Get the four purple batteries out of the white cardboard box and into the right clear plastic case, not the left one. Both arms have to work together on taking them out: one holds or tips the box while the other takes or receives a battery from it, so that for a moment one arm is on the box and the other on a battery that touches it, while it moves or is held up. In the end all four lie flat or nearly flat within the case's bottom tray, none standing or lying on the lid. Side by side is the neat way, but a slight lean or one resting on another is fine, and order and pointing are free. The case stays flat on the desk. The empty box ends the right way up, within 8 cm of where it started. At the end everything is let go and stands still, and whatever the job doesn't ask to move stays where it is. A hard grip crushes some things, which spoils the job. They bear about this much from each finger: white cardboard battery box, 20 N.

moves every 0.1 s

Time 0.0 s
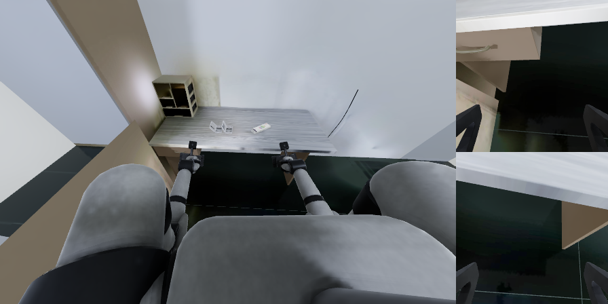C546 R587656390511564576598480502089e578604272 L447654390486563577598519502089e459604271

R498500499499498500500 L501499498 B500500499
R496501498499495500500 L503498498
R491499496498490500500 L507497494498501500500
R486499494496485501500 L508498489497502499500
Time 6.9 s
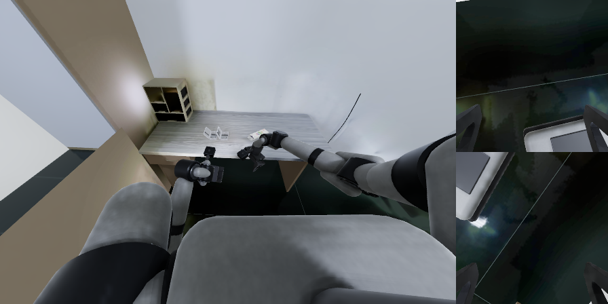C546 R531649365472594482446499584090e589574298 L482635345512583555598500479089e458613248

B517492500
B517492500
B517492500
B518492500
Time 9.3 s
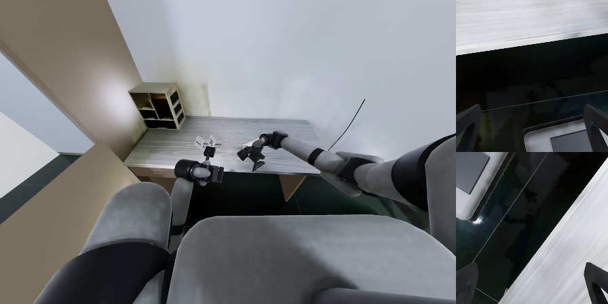C545 R523644368472594483446499584090e581569301 L474631348512583555598500478089e450608251

B518492500
B517492500
B517492500
B517492500
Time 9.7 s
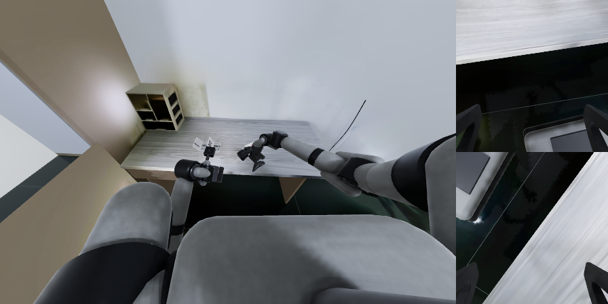C546 R525646365472594483446499584090e583571298 L477633345512583555598500479089e452610248

B518492500
B518492500
B518492500
B518491500
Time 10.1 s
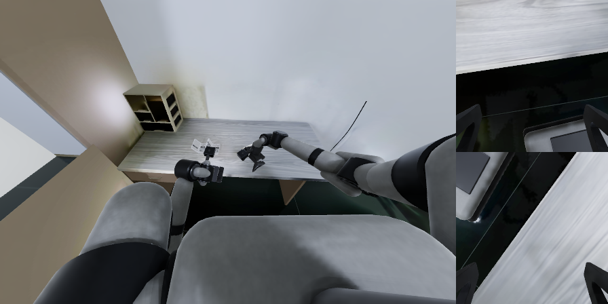C546 R529644365472594482446499584090e588570298 L481631344512583555598500479089e457608247

B518491500
B518492500
B518492500
B518492500
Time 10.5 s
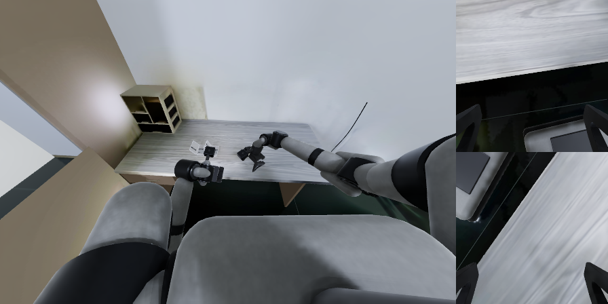C545 R526643362472594482444499583090e586568297 L478630341511583555598500481089e456607243

B517492500
B517492500
B517492500
B518492500
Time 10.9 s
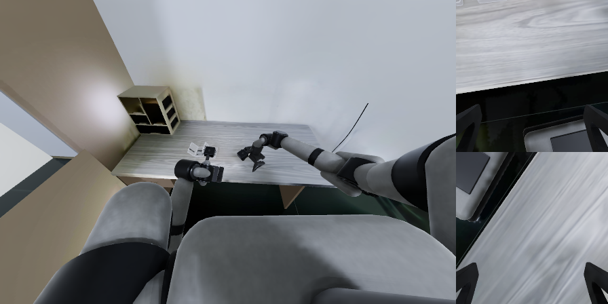C546 R530645362472594483446499584090e588570295 L482631342512583555598500478089e457609245

B518492500
B518492500
B518492500
B518492500
